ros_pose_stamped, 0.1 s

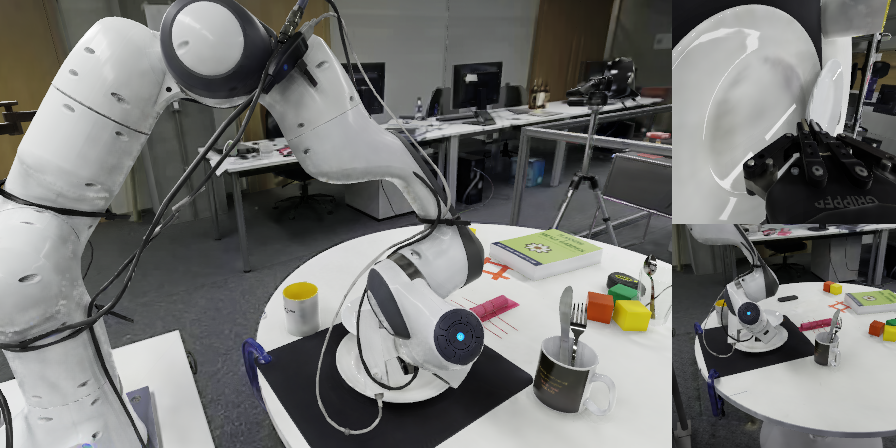R 540 -6 44, 25 76 -60, 19 57 80, 5. Camera 126 -581 577, 42 83 -37, 89 -46 -4
pose: {position: {x: 0.5398, y: -0.0060, z: 0.0443}, orientation: {x: 0.143, y: 0.884, z: 0.439, w: 0.072}}
gripper: {position: 0.0054}

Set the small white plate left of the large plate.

pose: {position: {x: 0.5375, y: -0.0051, z: 0.0495}, orientation: {x: 0.144, y: 0.882, z: 0.443, w: 0.068}}
gripper: {position: 0.0003}
